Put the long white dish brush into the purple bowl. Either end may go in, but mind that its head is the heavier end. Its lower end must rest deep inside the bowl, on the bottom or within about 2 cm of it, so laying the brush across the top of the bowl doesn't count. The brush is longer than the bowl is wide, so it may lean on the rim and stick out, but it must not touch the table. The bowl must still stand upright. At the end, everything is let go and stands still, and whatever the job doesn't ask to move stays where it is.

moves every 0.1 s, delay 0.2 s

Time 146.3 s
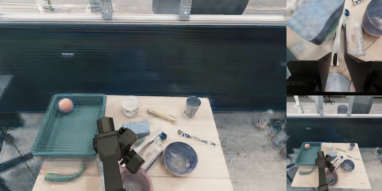C547 R489686344532588536572502431032

R499503501
hold
hold
hold
hold
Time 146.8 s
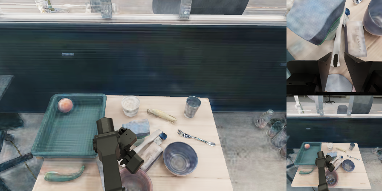C547 R489688344533587536572501430032

hold
R502502501
R502503502
R502502503500498499500
R503503502
R502503502
R503504502499499500500
R503503503499498500500
R502503503
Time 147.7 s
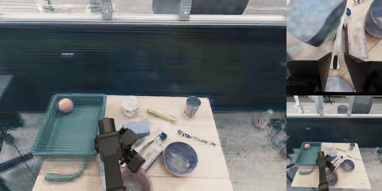C547 R490690346533587536573500431032

R501502502500498499500
R502503502
R502504502499498499500
R502504503
R502503503499498499500
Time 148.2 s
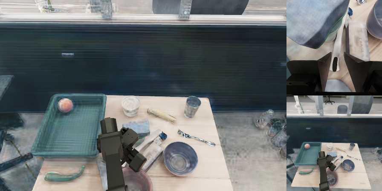C547 R491691347533587536575499434032

R502503502
R502503502500498499500
R502503502500498498500
R501504502
R502502502500499499500
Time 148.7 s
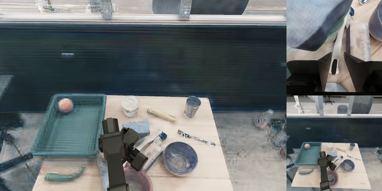C547 R492693348533587536577497436032

R502502502500498499500
R503503503
R503503503500498499500
R502503502
R501502502500498499500
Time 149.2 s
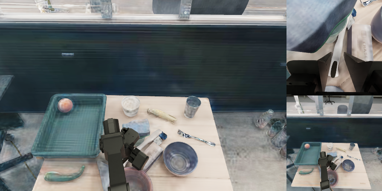C547 R493695349534587537579496438032

R501503502
R502503502500499499500
R503504502
R503503502500499499500
R502503501
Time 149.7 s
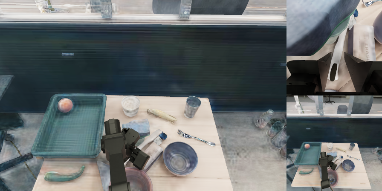C547 R494696350534586538580494440032

R502503501500498498500
R501504501500497498500
R501503501500497498500
R502502499
R504501499
